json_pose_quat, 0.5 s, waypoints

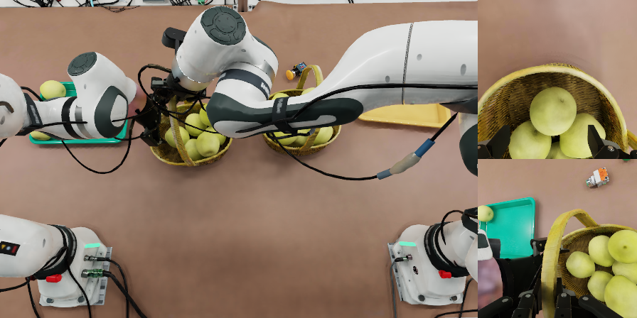R 363 199 278, 19 44 -88, 5 -90 -44, 20. L 360 252 107, 3 -27 -96, 99 -12 7, 89. Camera -53 20 938, 35 1 -94, -1 -100 -1
{"right": {"position": [0.363, 0.199, 0.278], "rotation": [0.226, -0.969, -0.004, -0.097], "gripper": 0.020}, "left": {"position": [0.360, 0.252, 0.107], "rotation": [0.113, 0.745, 0.653, -0.075], "gripper": 0.089}}

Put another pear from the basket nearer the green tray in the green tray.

{"right": {"position": [0.361, 0.196, 0.271], "rotation": [0.220, -0.971, -0.007, -0.095], "gripper": 0.000}, "left": {"position": [0.361, 0.246, 0.085], "rotation": [0.116, 0.743, 0.654, -0.084]}}
